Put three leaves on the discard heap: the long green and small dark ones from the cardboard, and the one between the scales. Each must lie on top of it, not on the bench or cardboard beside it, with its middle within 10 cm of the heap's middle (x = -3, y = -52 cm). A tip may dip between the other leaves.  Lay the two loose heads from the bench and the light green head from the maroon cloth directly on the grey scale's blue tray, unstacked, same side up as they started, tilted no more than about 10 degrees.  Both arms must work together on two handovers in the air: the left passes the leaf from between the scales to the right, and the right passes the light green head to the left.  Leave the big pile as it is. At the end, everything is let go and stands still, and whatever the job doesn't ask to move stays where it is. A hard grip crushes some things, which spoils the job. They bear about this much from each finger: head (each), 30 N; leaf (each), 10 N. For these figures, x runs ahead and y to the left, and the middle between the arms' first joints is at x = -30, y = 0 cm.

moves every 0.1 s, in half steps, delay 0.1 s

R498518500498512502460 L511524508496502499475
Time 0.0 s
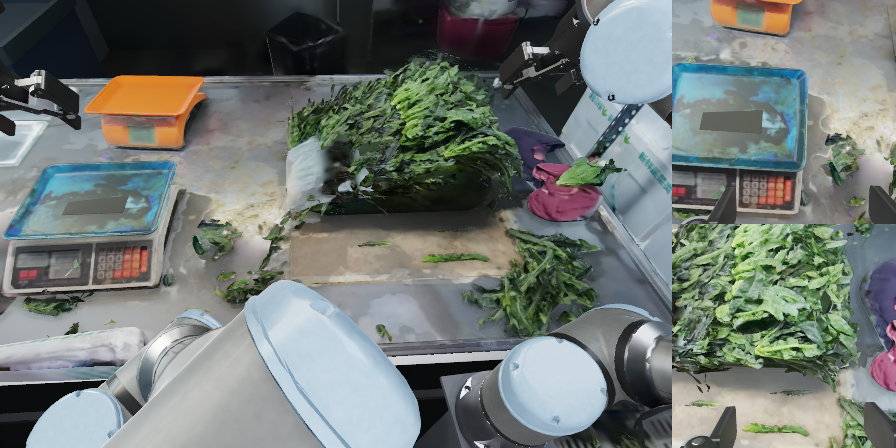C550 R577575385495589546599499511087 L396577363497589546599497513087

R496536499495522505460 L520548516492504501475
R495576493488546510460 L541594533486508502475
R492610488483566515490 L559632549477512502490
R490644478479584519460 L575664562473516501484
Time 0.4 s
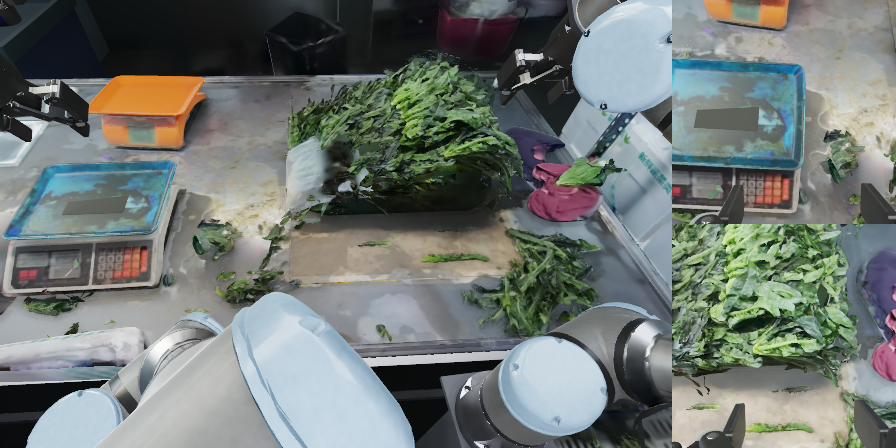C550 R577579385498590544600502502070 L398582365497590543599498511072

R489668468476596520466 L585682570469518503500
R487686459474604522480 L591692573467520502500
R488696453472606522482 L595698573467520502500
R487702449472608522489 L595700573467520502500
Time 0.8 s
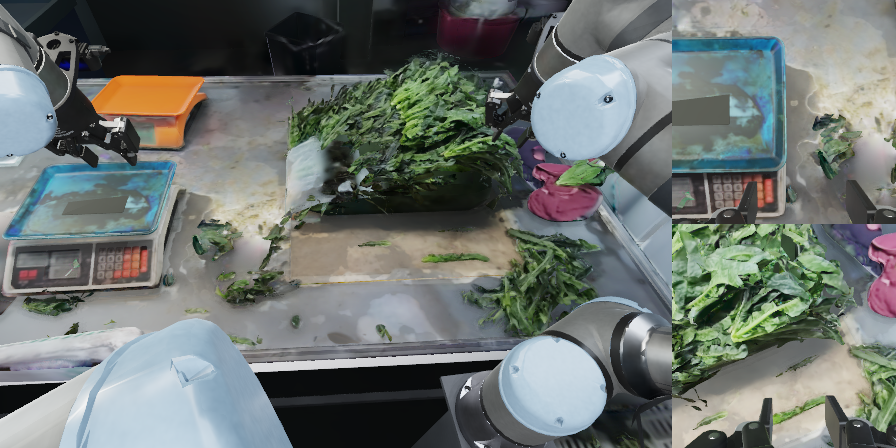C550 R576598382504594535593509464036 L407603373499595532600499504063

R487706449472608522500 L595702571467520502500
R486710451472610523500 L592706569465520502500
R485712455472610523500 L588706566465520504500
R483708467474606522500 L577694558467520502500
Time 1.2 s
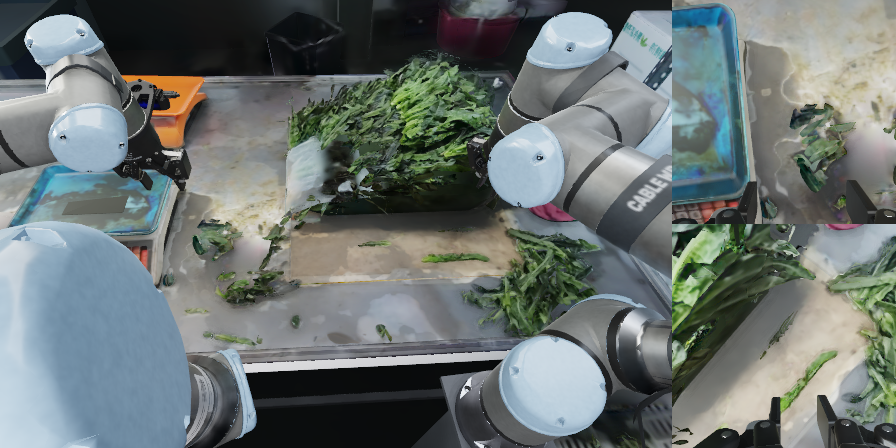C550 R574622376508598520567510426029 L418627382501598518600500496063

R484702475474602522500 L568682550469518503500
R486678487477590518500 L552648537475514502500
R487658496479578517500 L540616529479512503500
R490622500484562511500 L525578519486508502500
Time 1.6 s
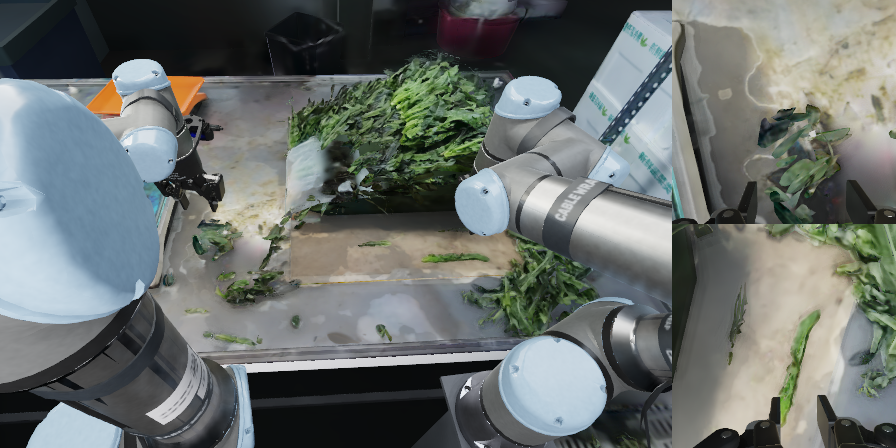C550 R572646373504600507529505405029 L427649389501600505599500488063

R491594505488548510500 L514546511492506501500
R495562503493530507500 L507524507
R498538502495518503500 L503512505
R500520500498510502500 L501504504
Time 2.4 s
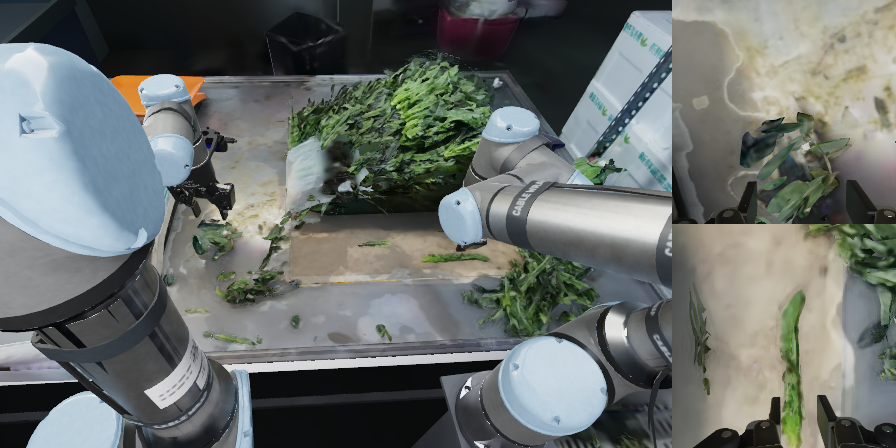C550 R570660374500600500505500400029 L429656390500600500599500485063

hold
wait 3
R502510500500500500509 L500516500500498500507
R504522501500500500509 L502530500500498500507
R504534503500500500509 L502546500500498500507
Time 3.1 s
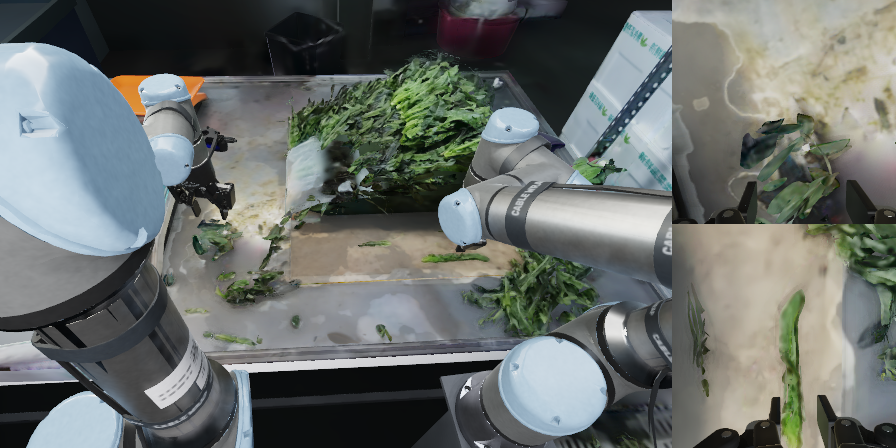C550 R570661374500600500504500400029 L429656391500600500599500485063

R506542503500498500509 L502558498500498500507
R504548503 L502562498
R504552503 L502566498
R504550501500500500492 L500564498498500500495
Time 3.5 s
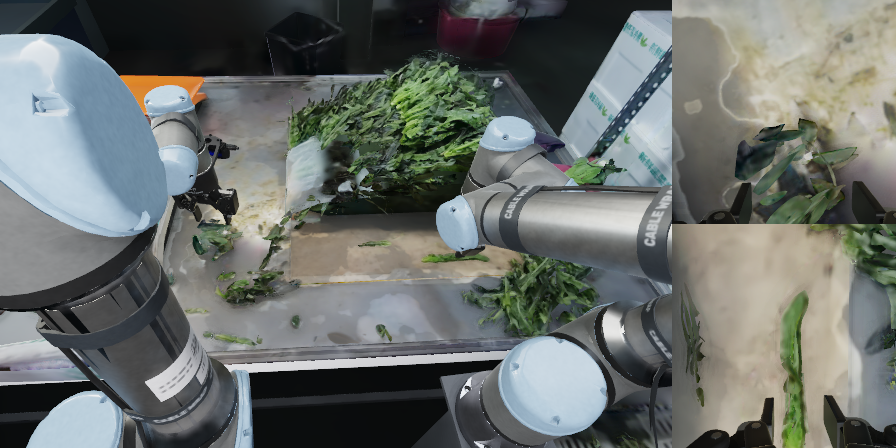C550 R571666374500600500505500400038 L429662391500600501599500486070

R504546501500500500492 L500560498498500500495
R502540500500500500492 L500556498498500500495
R502534500 L500550498
R500524500 L500538498
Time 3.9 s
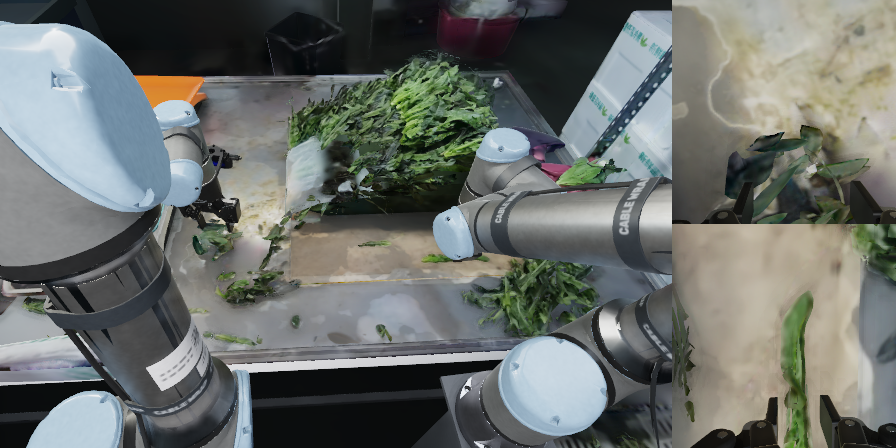C550 R571671374500600500505500400031 L429669391500600500599500486066

R500516500 L500526498
R500508500 L501516496
R500504500 L501510496
L501506496
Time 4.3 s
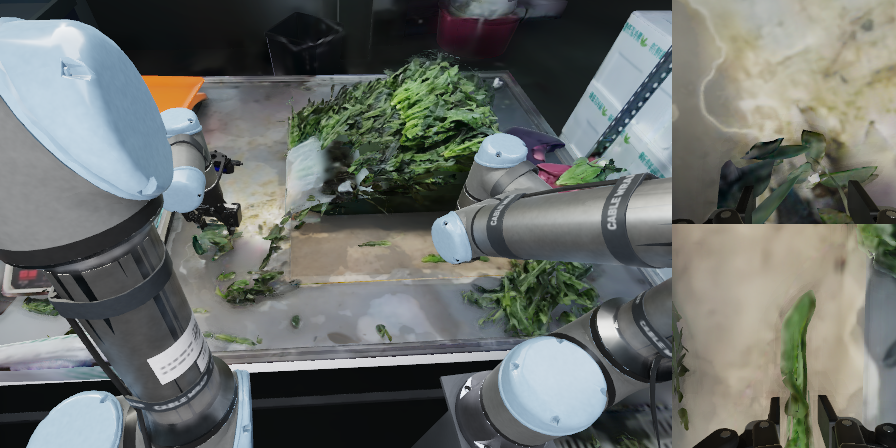C550 R571674374500600500505500400030 L429673391500600500599500486065

L500504498
hold
hold
hold
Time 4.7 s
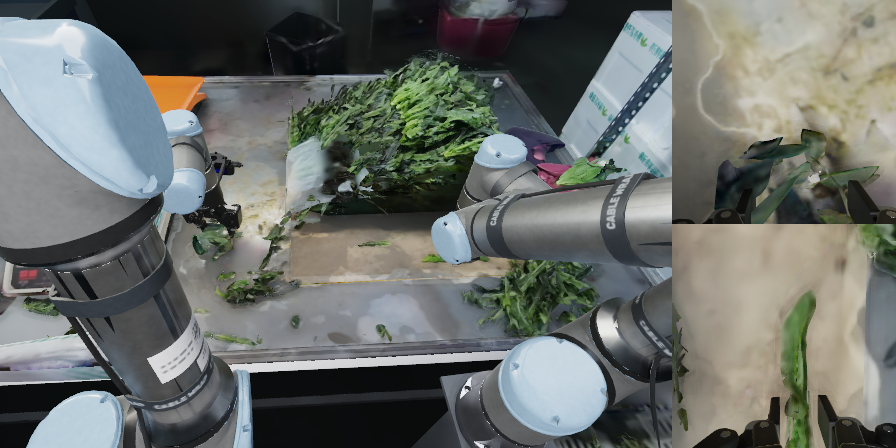C550 R571674374500600500505500400030 L429674391500600500599500486065

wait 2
R500500500500500500491 L500498500500500500491
R502500500500500500491 L500498502500500500491
R502500500500500500491 L500498502500500500491
hold
R500478500 L500478502
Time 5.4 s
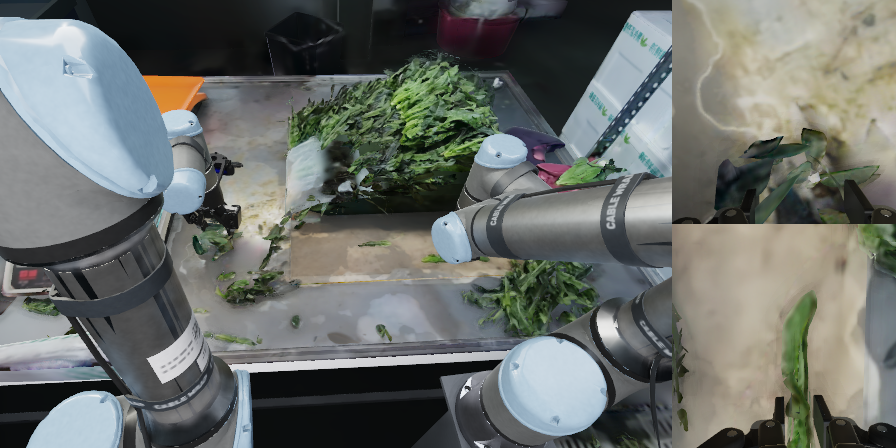C550 R572674374500600500505500400022 L429674391500600500599500486058

R498454500 L500458500
R498422502 L500420500
R497394504 L500388500
R498398502 L500374500
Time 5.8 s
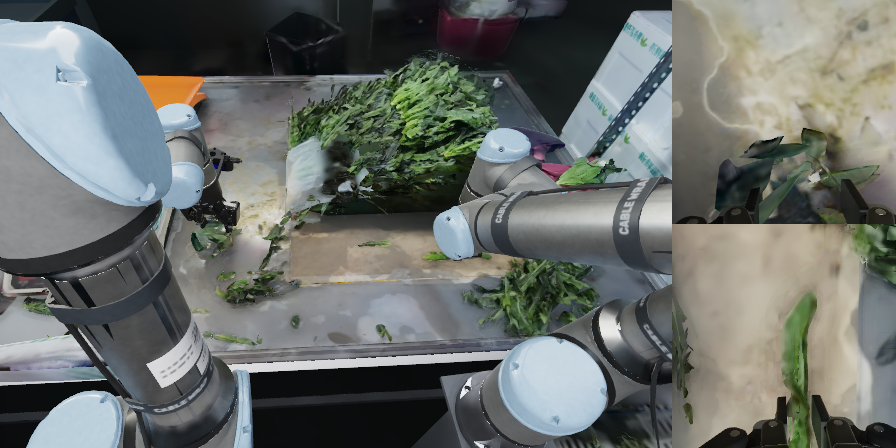C550 R572670374500600500505500400021 L429669391500600499599500486056

R498406502 L500370498
R498434500 L500390498
R498458500 L500410498
R498476502 L500440498
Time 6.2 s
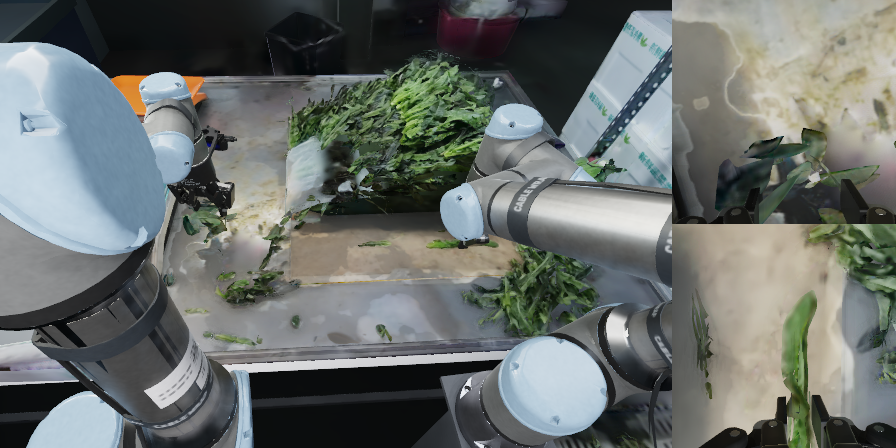C550 R572659374500600500505500400021 L429654391500600500599500486056

R498488502 L500464500
R498492502 L500480500
R498496502 L500490500
L500496500
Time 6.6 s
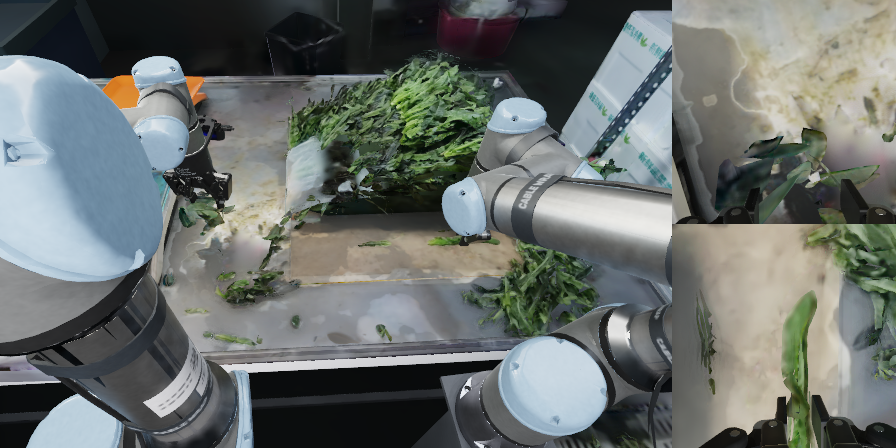C550 R572657374500600500505500400021 L429649391500600500599500486056

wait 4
R521496496500498500500 L481484503500498500500
R542490491500494500500 L462466506
R588480483500494500500 L416446514500494500500
R628472473500492500500 L377430519500492500500
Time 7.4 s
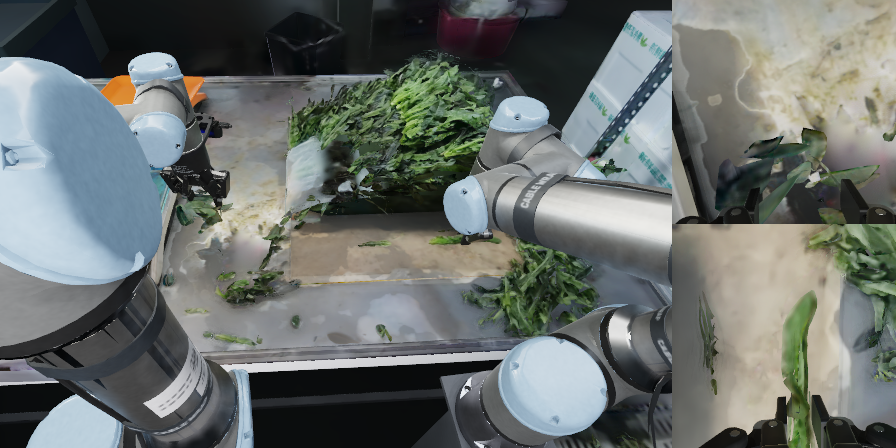C550 R573656374500600500506500400021 L428647391500600500599500486056

R662468467500492500500 L339432525500490500500
R685466463500494500500 L315438527500488500500
R698472459500494500500 L298450528500488500500
R704480456500494500500 L288464528500488500500
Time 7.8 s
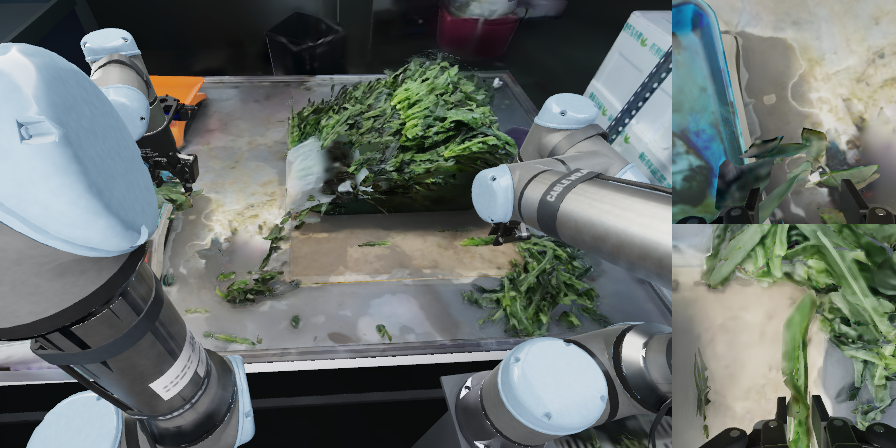C550 R591652371500600500509500400021 L410639394500600500600500490056

R694502458500494500500 L284478530500490500500
R682522458500492500500 L280486529500490500500
R638548467500494500500 L280496531500490500500
R599568477 L278504531500490500500
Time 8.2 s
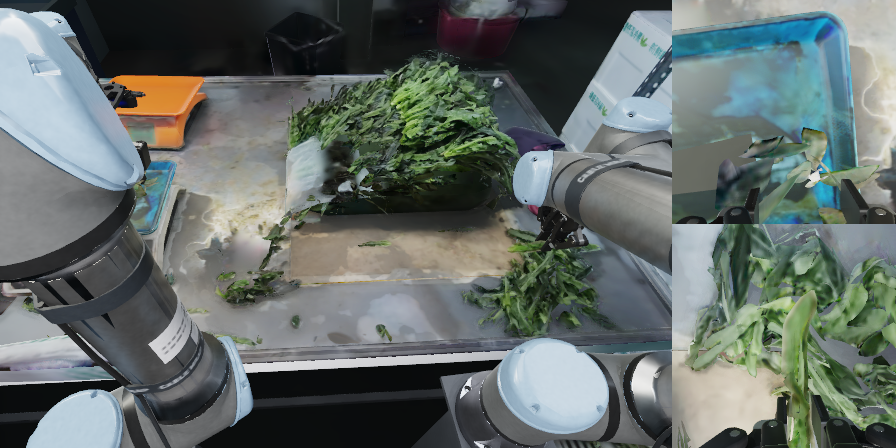C550 R614652367500600500512500401021 L385635398500600500600500495056

R562572484 L280512529500488500500
R535574488 L280518529500488500500
R518554491 L305526525498484500500
R507536493 L328534521498482500500
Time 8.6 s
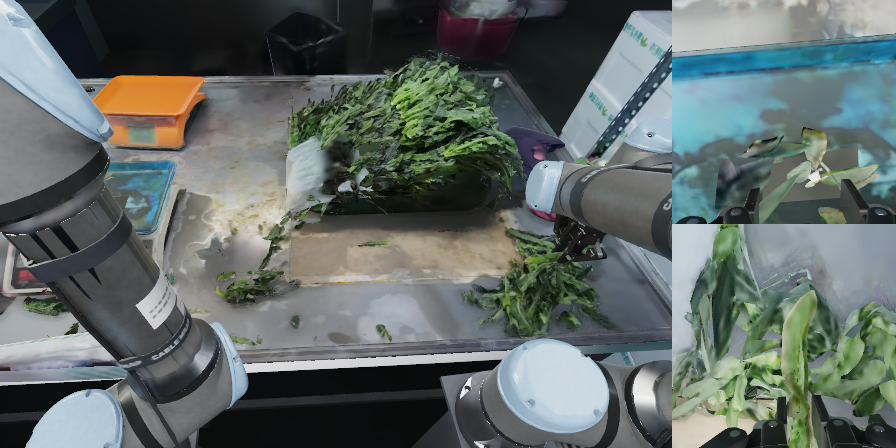C550 R623660365500600501513501401021 L358636402500600501600500500056

R503520494 L378554513498486500500
R501512496 L422574507500490500500
R501506496 L457578505
R501504496 L477578502
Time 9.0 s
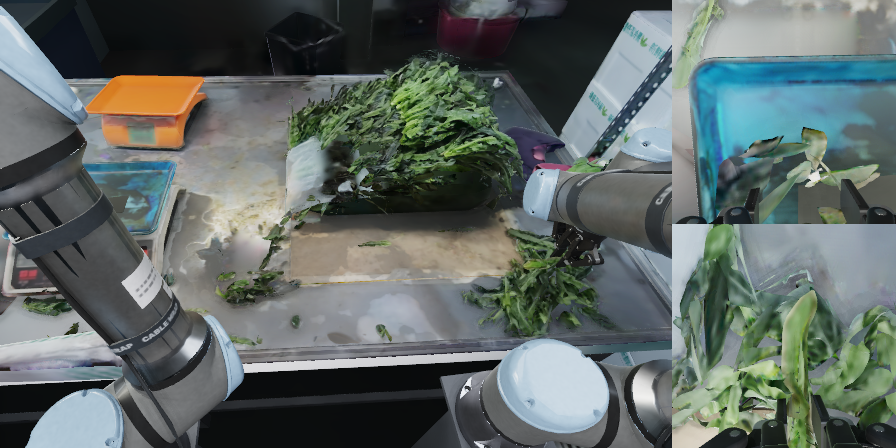C550 R624663364500600501513501401021 L341642404500600500600500506056

R501502496 L490560498
L496542497
L498526498
L500516498
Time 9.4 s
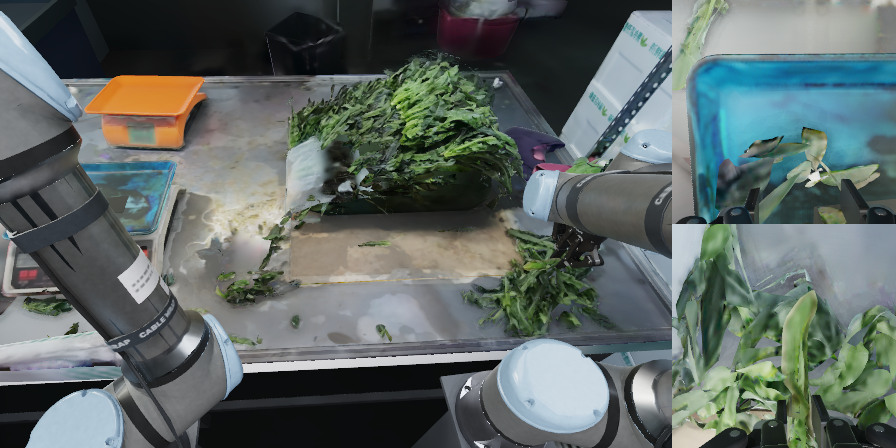C550 R624663364500600500513500401021 L340648404500600501600500506056

L500510498
L500508498
L500506498
hold
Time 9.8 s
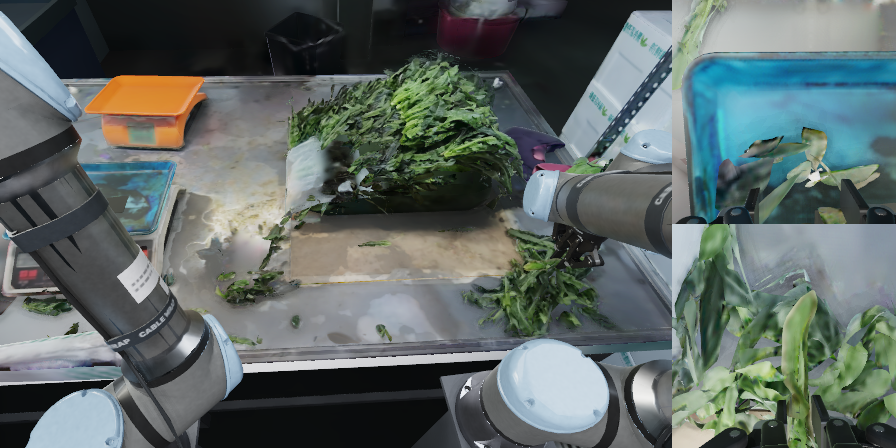C550 R624663364500600500513500401021 L340649404500600501600500506056

hold
hold
hold
hold
R500500502500500500510 L500498500500500500510
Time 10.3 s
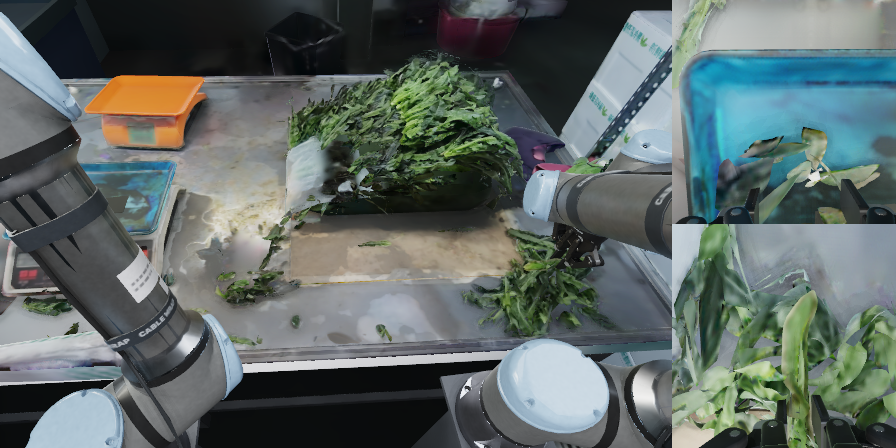C550 R624663364500600500513500401021 L340650404500600500600500507056

R500500502500500500510 L500498500500500500510
R500500502500500500510 L500498500500500500510
R502500502500500500510 L500498500500500500510
L500498502500500500505
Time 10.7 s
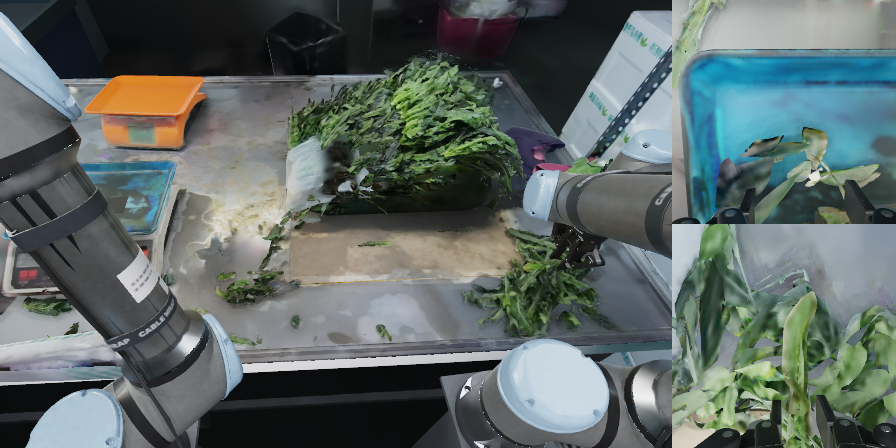C550 R624663364500600500513500401029 L340650404500600500600500507063

hold
hold
hold
hold
hold
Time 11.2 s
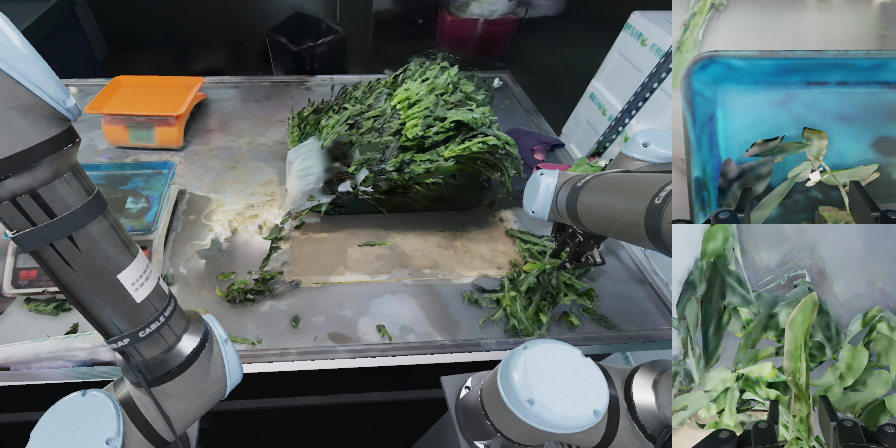C550 R624663364500600500513500401031 L340649404500600500600500507066

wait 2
R500476500 L500474498
R498450500 L500448498
R471418501 L497396506500496500500
R443394502 L492352513500492500500
R391410508500504500500 L465370561500476500485
R350432513 L439402605500460500485
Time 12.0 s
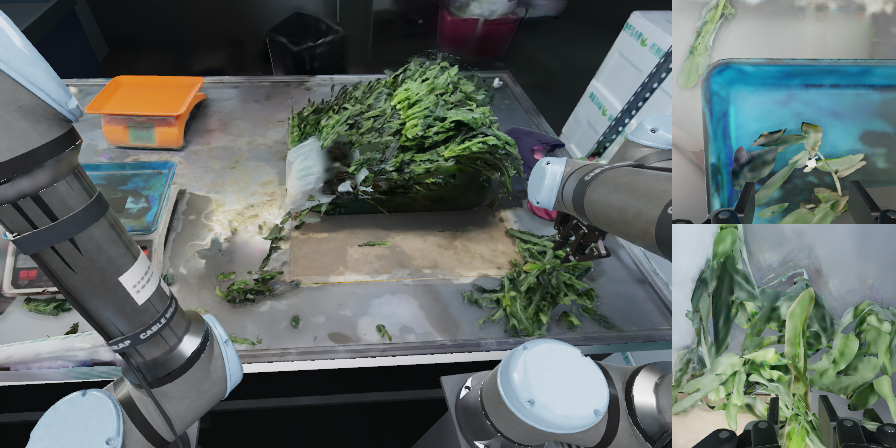C550 R622655364500600500513500401031 L339640405500600500600500508066

R318462517500506500500 L417456642500450500485
R300486520 L402502666500446500490
R290506518 L405528660500446500493
R288518518498504500500 L411544649500448500500
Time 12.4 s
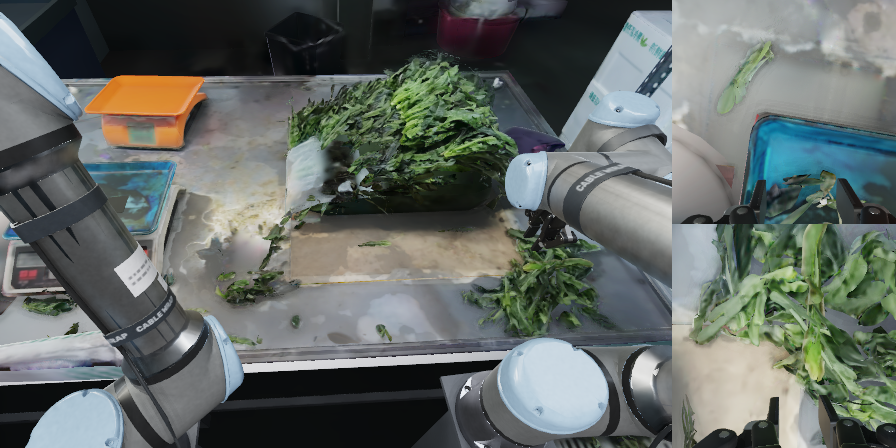C550 R601649367500600501511501401031 L330631420500600500596500526051

R286526518498504500500 L434540610500450500500
R285530520498506500500 L454534577500452500500
R285536522 L474522544500464500500
R285540522 L486514524500476500500
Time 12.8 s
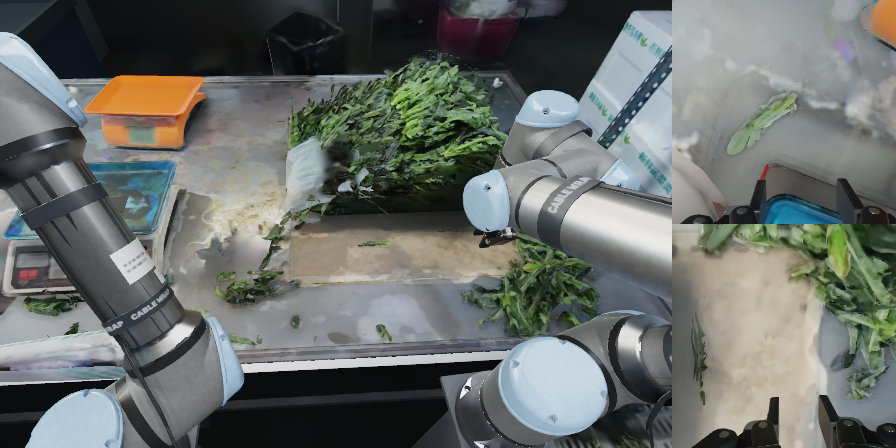C550 R576651370500600500509500400031 L322636435500600500589500546051

R287544522500506500500 L492506511500488500500
R287544522 L497504506
R304542521
R320540520500506500500
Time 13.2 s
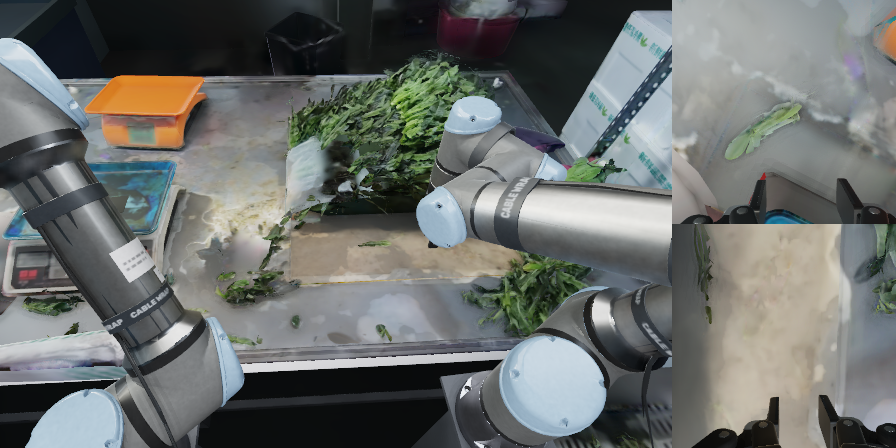C550 R550656373500600500507500400031 L320637437500600500585500553051

R357534516500506500500
R388528511500506500500
R428520508
R457512505
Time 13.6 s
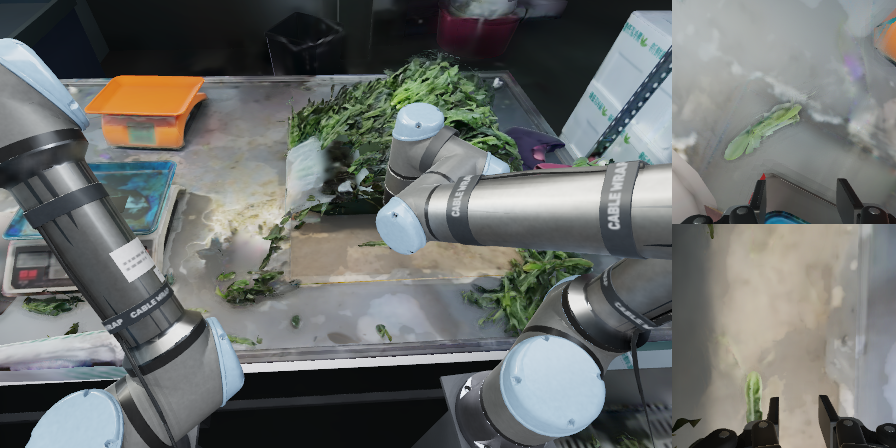C550 R532660376500600500505500400031 L320637437500600500585500553051

R475506502
R488504500
R494502499
hold
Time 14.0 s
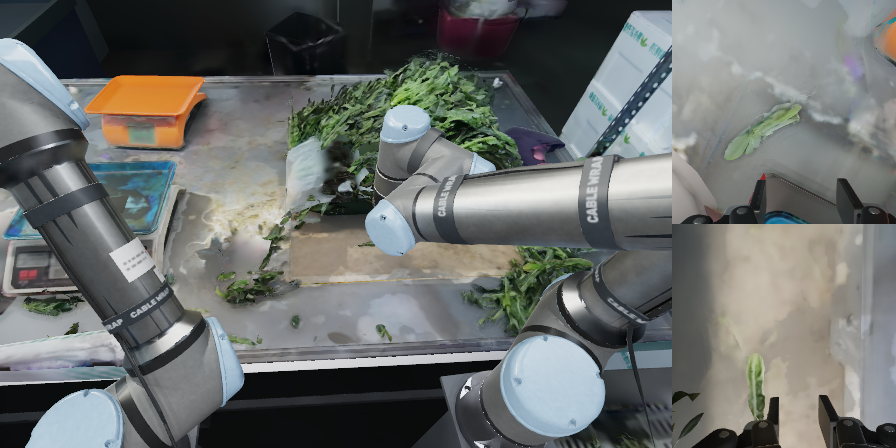C550 R528662376500600500504500400031 L320637437500600500585500553051

hold
hold
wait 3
R499502508514500500469 L496510499494512499500
R499504518528500501469 L492522501490524500500
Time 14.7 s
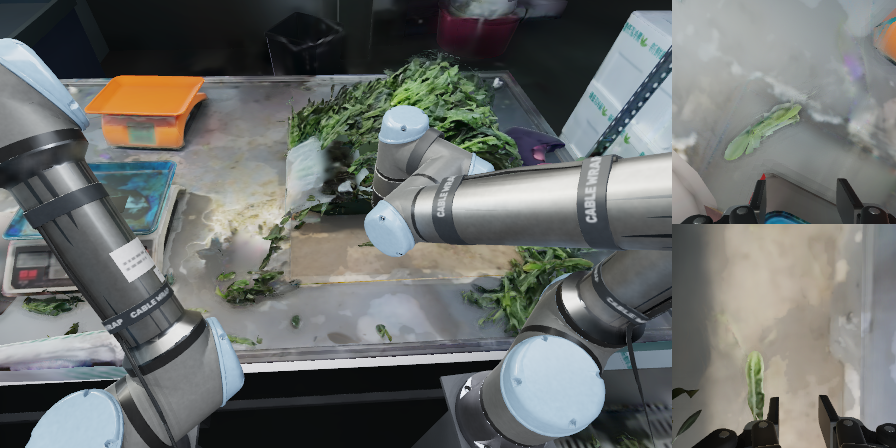C550 R528662376500600500504500400031 L320637437500600500585500552051

R495512540553500501469 L481542503480546499500
R492518559573502502490 L475560506472566499500
R489528575581502502480 L470572507466580498500
R490534583584502504493 L466580508462590497500
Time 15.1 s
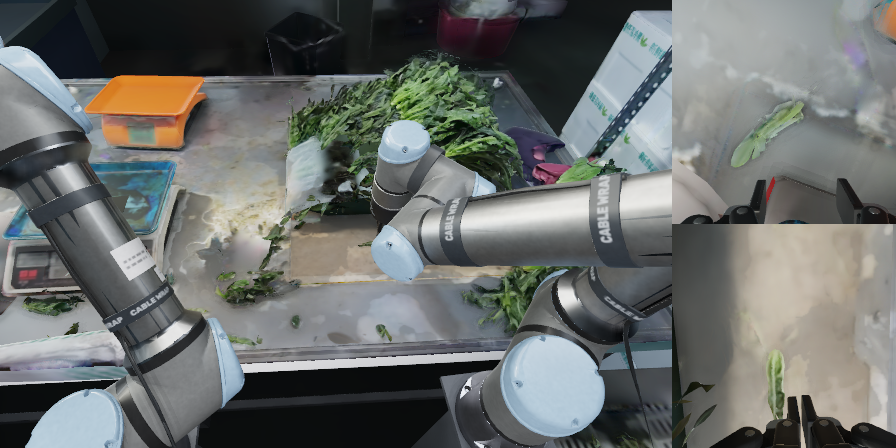C550 R527663380500598519504519402003 L319642437500600493593503538051

R492540572568500504500 L466584506460596497500
R496546556554500503500 L466584506458598497500
R500546535534500502500 L471578503460594497500
R503548521520500501500 L473572501462588495500
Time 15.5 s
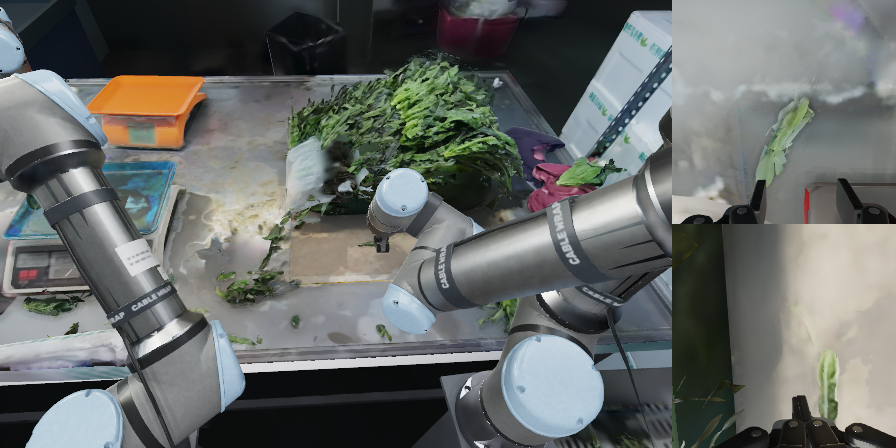C550 R526668389498588547503547412000 L315651438495597478600505499051

R503536509510500500500 L480556499470572497500
R503526505 L484544499476558498500
R502516500 L488530498484538499500
R502508500 L492518499490522498500
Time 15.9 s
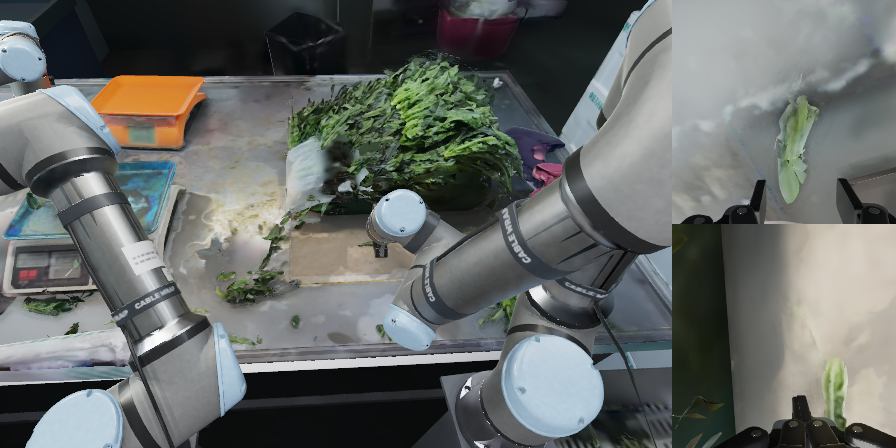C550 R526673391498585553503553415000 L312659438487594468594501467051

R502504500 L496510501496512499500
L498506502498506500500
hold
hold
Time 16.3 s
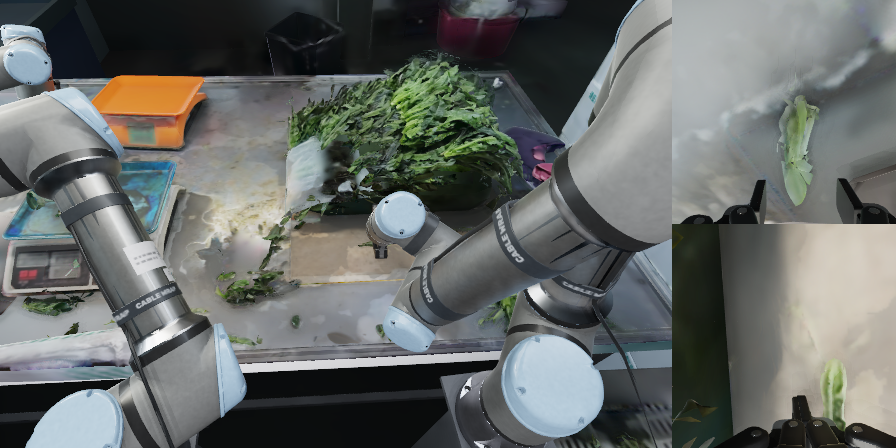C550 R526673391498585553503553415000 L312660438485593466592500460051

hold
hold
hold
hold
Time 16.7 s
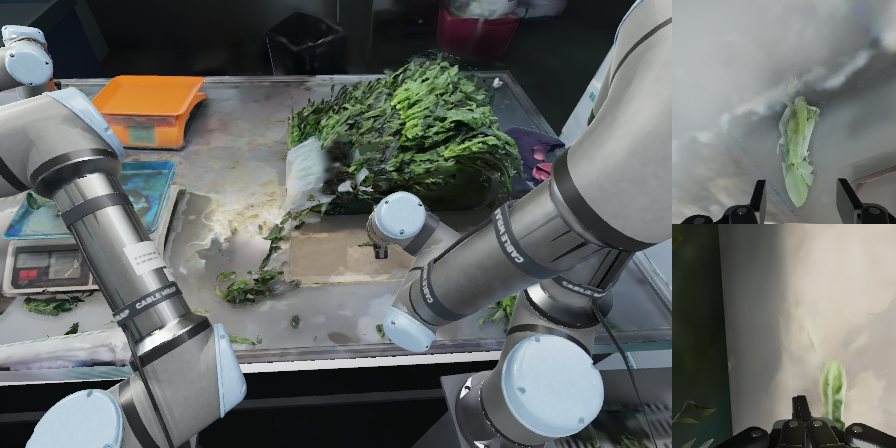C550 R526674391498585553503553415000 L312661438485593466591500460051

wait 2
R501500484490500500500 L498518498500500500491
R502500468478500500500 L499538496500500500491
R501500447465500500500 L497562491500500500491
R499498435455502500500 L495580485
R499498435456502498500 L493578483
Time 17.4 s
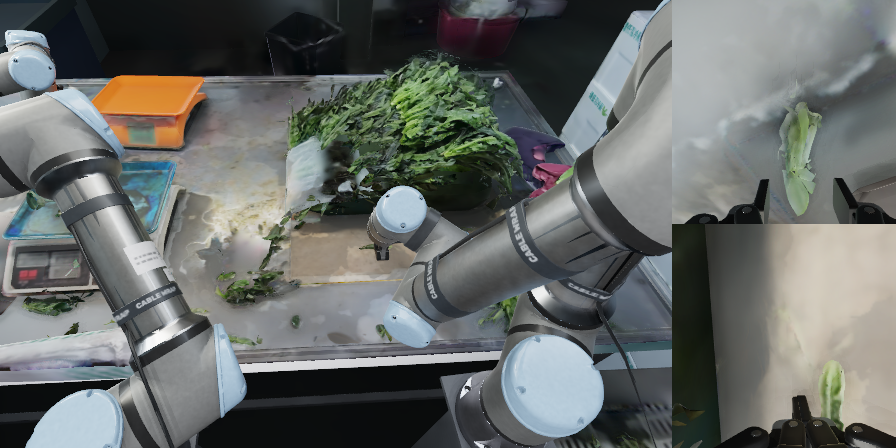C550 R526674388499589546503546411000 L311664438485593466591500460044

R500496439460502499500 L491570480
R499470459470500499500 L495550485
R498444477480500501500 L496532489
R500430476467500500522 L497518493
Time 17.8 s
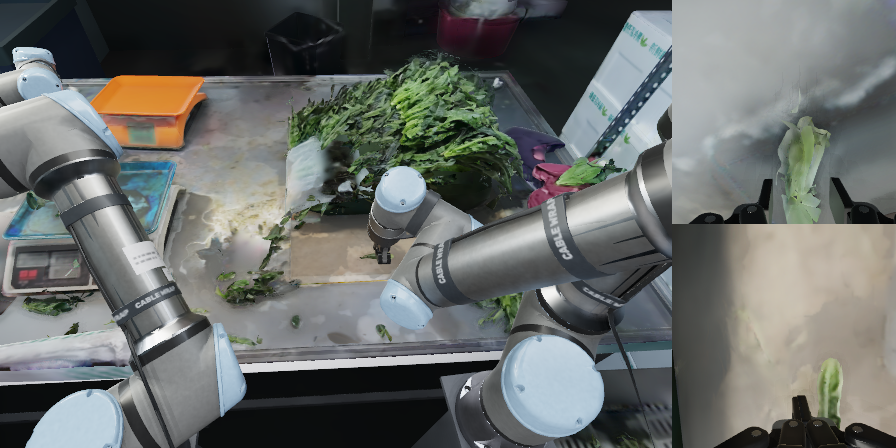C550 R527673381499595531503531405000 L311672436485593466591500460042

R503424470451500500522 L499510496
R503436468445500499522 L499506496
R503448468445500499522 L499504496
R502464476462500499512 L499502496
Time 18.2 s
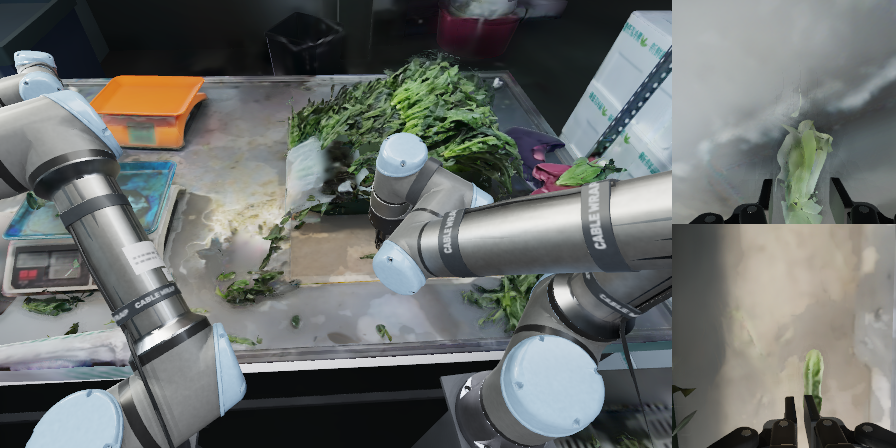C550 R527665378500599514503514401016 L311674436485593466591500460042

R501476484476500500500
R499488492486500500500
R499494496494500501500
R498496500
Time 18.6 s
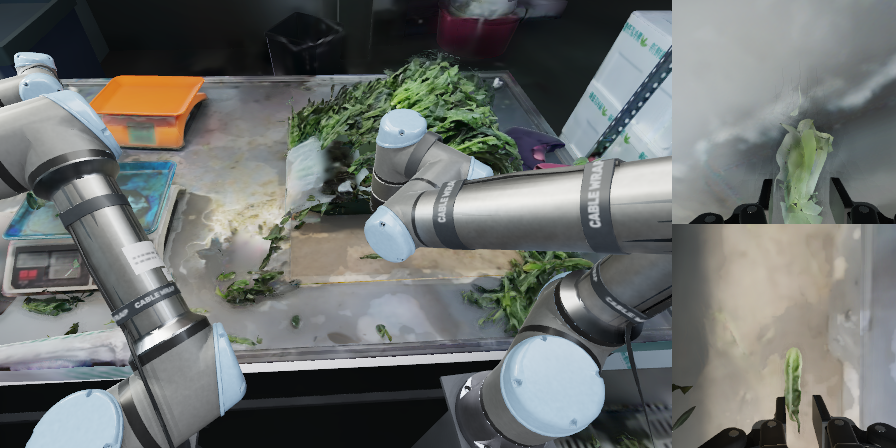C550 R527662375500600501503501400022 L310674435485593466591500460042

hold
hold
hold
hold
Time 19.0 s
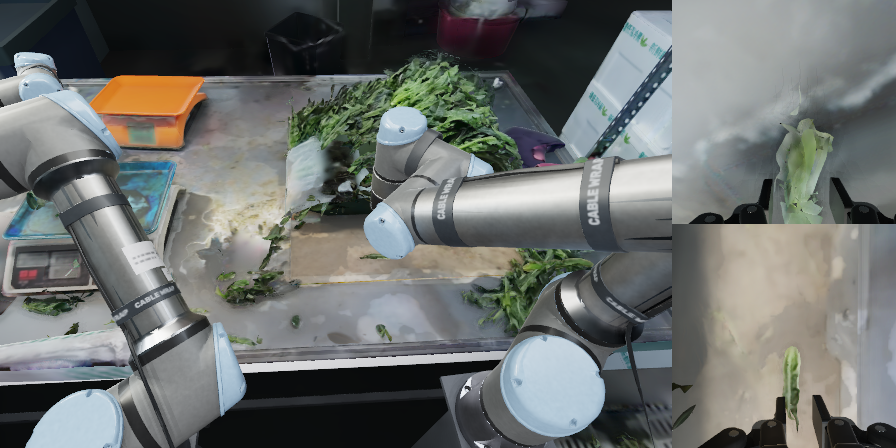C550 R527662375500600500503500400022 L310674435485593466591500460042

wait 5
R506518501500502500500 L502500502500500500491
R510536502 L501500504500500500491
R516558503500506500500 L502502502500500500491
R518576503498506500500
R514574502 L502484502
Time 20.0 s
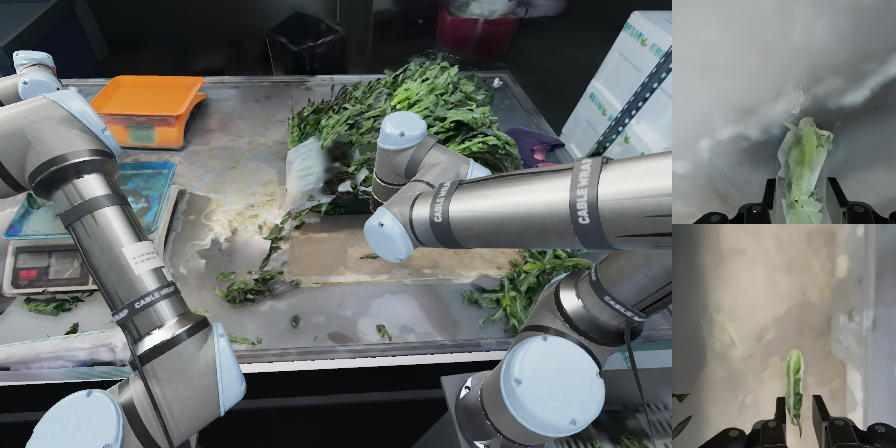C550 R528665376500600500503500400022 L310673435485593466591500460035

R512566502 L503466505
R506548499 L503426507
R504530499 L503392507
R502516498 L503374507
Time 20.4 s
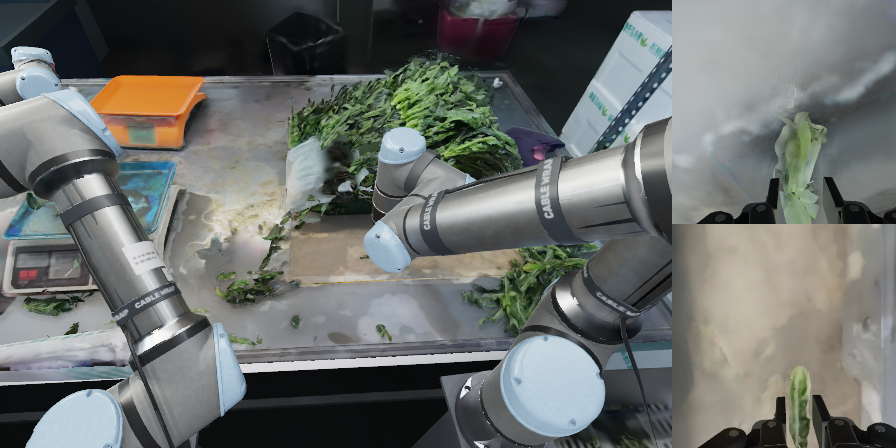C550 R529673376500600500501500400022 L311670436485593466591500460033

R502508498 L501370504
R502504498 L502390502
R502502498 L502410500
L502440500
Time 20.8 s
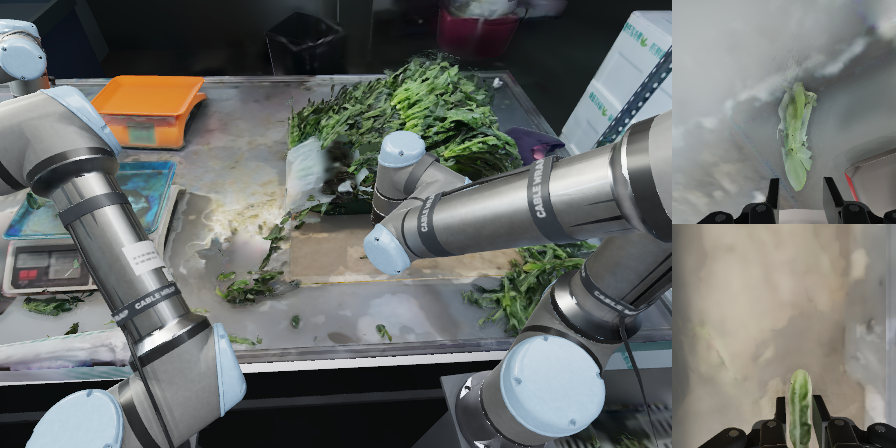C550 R529674376500600500501500400022 L311655437485593466591500460033

L502462500
L500480500
L500490500
L500494500
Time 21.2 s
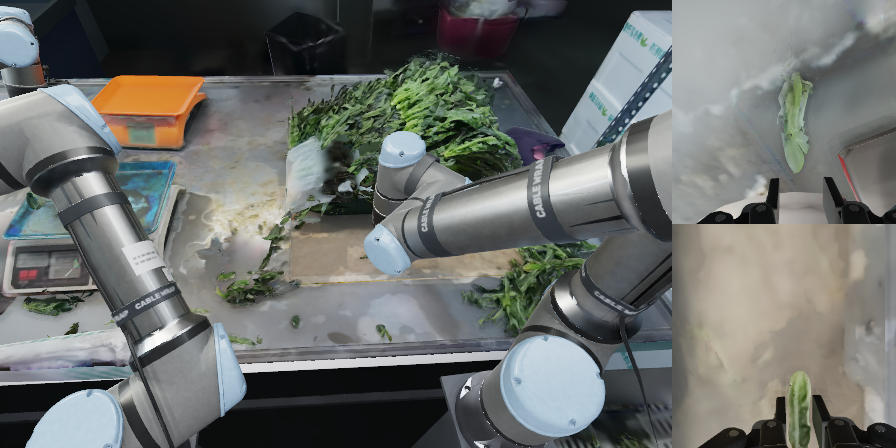C550 R529674376500600500501500400022 L311650437485593466591500460033

hold
hold
hold
hold
